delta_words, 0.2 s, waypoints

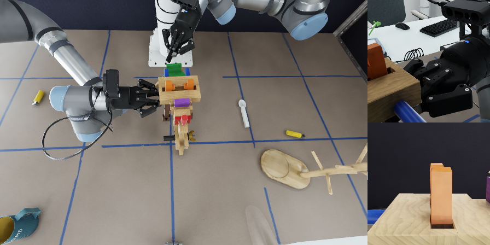R -41 447 296, 98 14 14, 12 10 -99, 26. L -32 398 426, -43 50 -75, -87 -2 49, 0. Camera 703, 4 91 41, 100 -5 0

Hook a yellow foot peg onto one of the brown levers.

R left 4 up 1 near 1 L right 0 tipaway 0 open 1
